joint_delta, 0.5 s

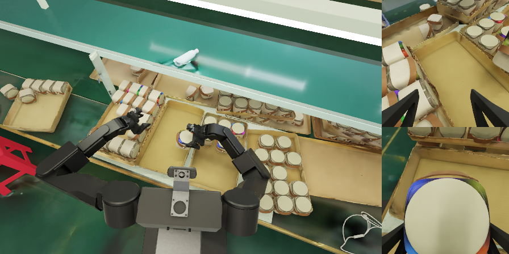R joints -39 22 43 -88 -59 44 64, 414 3 211, 3 74 -67, 100 -7 -3, 83. L joints 52 -66 -61 105 67 -11 -30, 468 238 297, 60 -57 -56, -74 -67 -10, 64. Camera -130 -40 1279, 50 3 -86, 6 -100 0

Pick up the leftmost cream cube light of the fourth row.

R544579489426509463533459 L475521531453516583488481
